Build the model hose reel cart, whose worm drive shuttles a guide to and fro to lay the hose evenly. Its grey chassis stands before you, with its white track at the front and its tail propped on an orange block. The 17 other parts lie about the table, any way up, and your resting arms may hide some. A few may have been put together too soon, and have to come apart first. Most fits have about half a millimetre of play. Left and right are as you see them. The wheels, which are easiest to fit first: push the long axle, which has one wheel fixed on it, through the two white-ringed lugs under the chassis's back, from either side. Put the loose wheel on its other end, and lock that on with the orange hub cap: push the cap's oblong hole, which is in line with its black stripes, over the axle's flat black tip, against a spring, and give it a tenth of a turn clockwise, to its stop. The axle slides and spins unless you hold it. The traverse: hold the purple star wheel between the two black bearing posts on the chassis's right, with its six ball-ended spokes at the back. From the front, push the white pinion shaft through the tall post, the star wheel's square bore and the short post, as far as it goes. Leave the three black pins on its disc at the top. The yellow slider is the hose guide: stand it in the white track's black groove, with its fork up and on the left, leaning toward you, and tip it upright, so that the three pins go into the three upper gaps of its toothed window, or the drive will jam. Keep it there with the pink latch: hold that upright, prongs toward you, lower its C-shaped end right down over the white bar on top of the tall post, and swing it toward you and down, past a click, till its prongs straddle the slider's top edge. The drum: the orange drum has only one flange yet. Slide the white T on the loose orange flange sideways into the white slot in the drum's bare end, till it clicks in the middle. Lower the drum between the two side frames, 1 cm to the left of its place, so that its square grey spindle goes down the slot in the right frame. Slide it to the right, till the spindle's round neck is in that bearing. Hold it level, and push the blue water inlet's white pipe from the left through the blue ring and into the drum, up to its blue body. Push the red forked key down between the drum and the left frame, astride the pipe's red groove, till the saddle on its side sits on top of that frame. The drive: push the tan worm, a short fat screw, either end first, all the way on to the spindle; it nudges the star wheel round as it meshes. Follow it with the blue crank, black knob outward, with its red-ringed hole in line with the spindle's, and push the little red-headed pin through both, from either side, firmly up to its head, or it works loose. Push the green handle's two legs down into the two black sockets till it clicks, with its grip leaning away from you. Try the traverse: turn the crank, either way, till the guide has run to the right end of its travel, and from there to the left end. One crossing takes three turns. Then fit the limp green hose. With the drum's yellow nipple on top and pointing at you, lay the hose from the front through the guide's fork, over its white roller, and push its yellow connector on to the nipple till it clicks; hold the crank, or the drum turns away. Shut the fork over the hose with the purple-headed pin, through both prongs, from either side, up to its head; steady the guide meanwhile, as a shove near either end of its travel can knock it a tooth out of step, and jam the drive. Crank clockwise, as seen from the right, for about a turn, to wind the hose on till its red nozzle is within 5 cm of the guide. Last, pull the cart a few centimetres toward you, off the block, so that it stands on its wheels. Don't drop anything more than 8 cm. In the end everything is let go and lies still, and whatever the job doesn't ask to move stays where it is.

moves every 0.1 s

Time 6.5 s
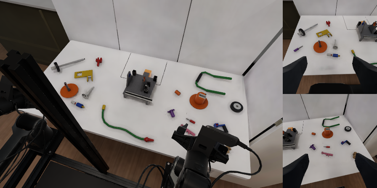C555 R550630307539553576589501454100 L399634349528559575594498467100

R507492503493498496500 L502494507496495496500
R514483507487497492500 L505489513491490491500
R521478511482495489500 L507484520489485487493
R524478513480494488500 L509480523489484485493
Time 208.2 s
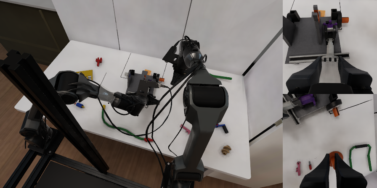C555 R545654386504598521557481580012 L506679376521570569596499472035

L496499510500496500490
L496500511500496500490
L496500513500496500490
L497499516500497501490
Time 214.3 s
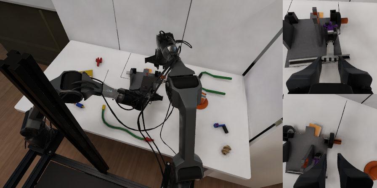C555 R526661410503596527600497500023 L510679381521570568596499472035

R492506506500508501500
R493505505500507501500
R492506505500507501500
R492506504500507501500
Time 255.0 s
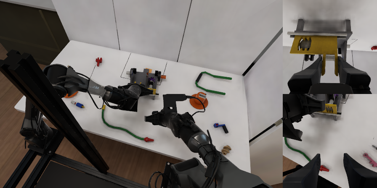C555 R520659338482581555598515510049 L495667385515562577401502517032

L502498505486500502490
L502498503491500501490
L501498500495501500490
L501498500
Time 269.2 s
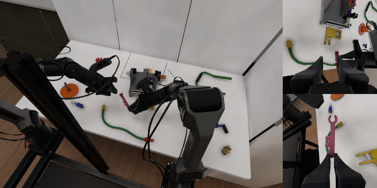C555 R485667352422563502540547578009 L470652361556582512583444495029

R488498501500499504492 L510501494499500497500
R488498501500499504492 L510501494498500497500
R489499501500498504491 L509502494499500497500
R492500500500498503491 L506501495
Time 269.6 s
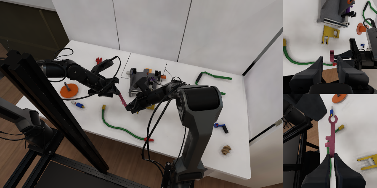C555 R482666352420561502539548579009 L472652360558581511582442497029

R495500499 L504500497
R496500499 L502499498
R496500499 L502499498
R497501499 L502499498
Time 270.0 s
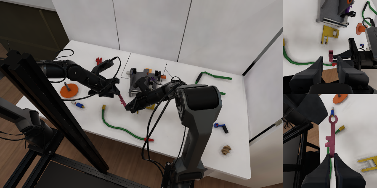C555 R482666353420560501537548579009 L473652360558580511581441497029

R497501498 L502499498
L502499498
hold
hold
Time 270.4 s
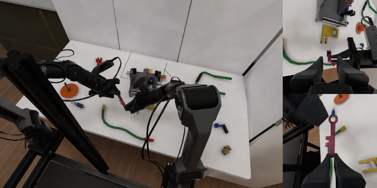C555 R481666352419559501537549579009 L473652359559580511581441496029

hold
hold
L503505502499499500500
L505510503498499499500
L505510503
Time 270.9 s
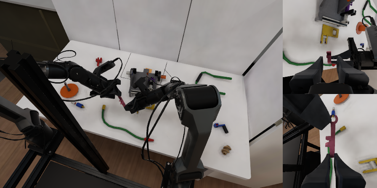C555 R481666352419559501537549579009 L474654359559580510581441497029

L505510503
L504509502
L503508502
L502506502
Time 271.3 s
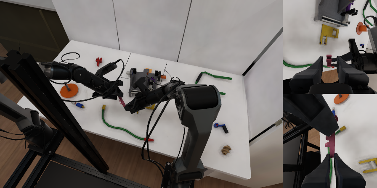C555 R481666352419559501537549579009 L476656360560580510580440497029

L502506501
L503507500
L504507500
L503505500
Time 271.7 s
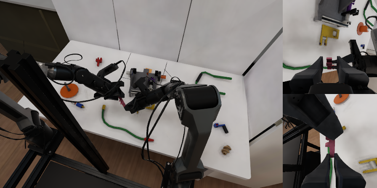C555 R481666352419559501537549579009 L477658360559580510580440498029

L501503500
hold
hold
L499500500499500500472
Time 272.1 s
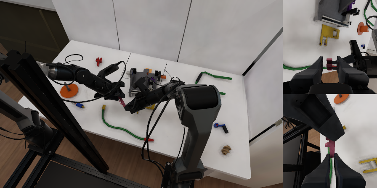C555 R481666352419559501537549579009 L478659360559580510580440498022

L500500500499500500472
L499500500499500500486
L500499500499500500492
L500499500500500500492
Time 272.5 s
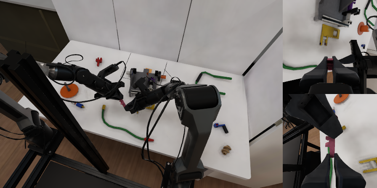C555 R481666352419559501537549579009 L477659360559580509580441498009

L500499500500500500492
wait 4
R500500501500500500514
R500500501500500500509
R500500501500500500506
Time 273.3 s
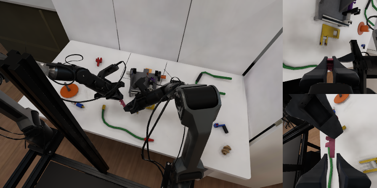C555 R481666352419559500536549579019 L477659360559580509580441498009

R501500501
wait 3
R509493501
R518487501
R524482500
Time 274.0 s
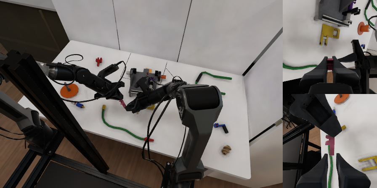C555 R482665352419559500536550579018 L477659360559580509580441498009

R527480500
R519486500
R510492500
R504496500
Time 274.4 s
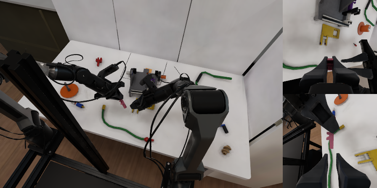C555 R488661352419558500536550579018 L477659360559580509580441498009

R503497500
R503497501
R503497501
R502498501
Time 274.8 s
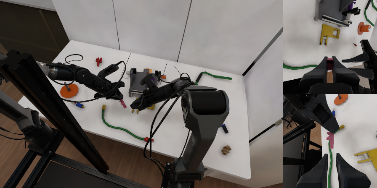C555 R489660352419559500536550579018 L477659360559580509580441498009

hold
hold
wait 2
R507487497497506500500 L499492503497496498492
R513474495494511499500 L498485507493491496492
